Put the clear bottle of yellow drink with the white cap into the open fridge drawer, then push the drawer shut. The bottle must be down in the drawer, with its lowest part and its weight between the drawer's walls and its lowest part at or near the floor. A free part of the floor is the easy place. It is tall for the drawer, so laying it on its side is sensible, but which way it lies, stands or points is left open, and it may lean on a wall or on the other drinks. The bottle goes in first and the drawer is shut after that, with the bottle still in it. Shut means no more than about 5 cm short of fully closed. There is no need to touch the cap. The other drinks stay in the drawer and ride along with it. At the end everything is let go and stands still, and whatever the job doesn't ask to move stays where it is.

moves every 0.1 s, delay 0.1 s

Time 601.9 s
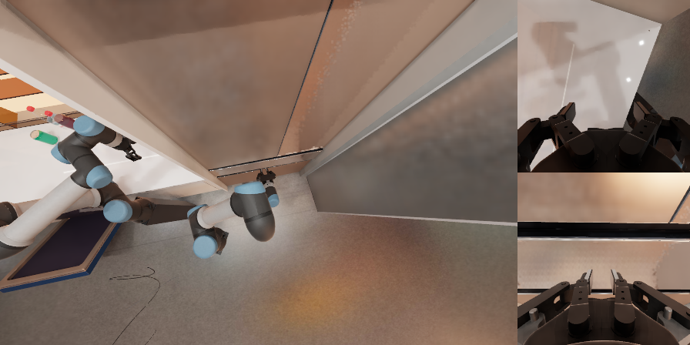C579 R509822314484562577598500521033 L344734321499600499545499411085

R508479463500500500540
R505486476500500500534
R503491486500500500522
R501496495500500500510
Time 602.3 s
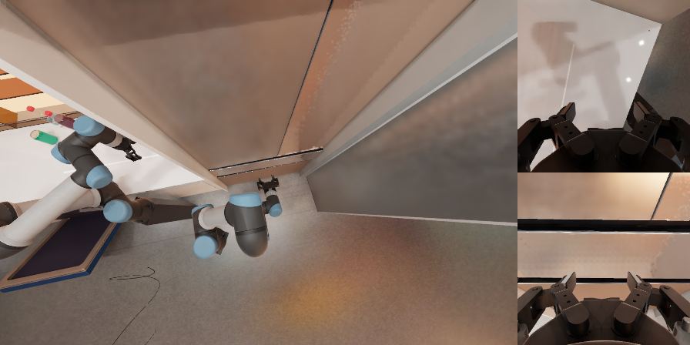C579 R512816302483562577598500521085 L344734321499600499545499411085

R501497497
hold
hold
hold
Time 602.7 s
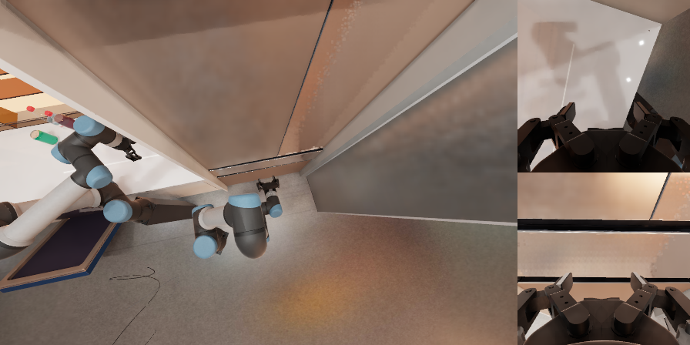C579 R512815301483562577598500521085 L344734321499600499545499411085

hold
hold
hold
hold
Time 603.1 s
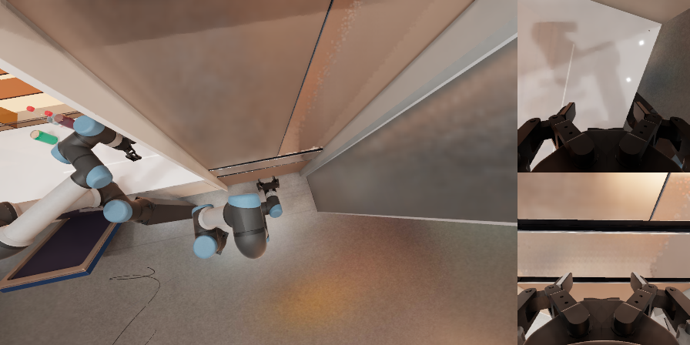C579 R512815301483562577598500521085 L344734321499600499545499411085

hold
hold
hold
hold
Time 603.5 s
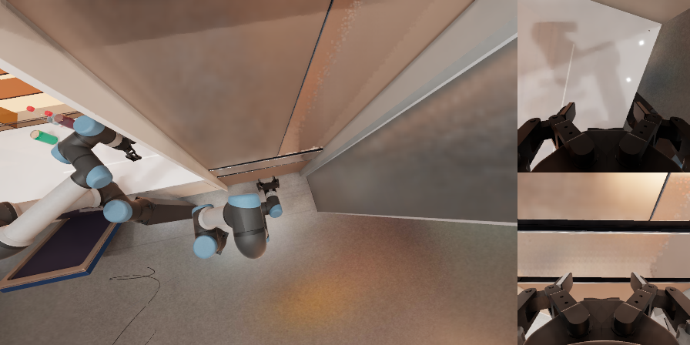C579 R512815301484562577598500521085 L344734321499600499545499411085

hold
hold
hold
hold
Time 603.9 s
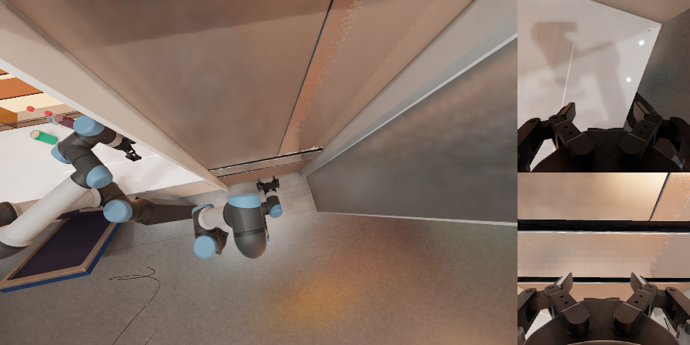C579 R512815301484562577598500521085 L344734321499600499545499411085

done
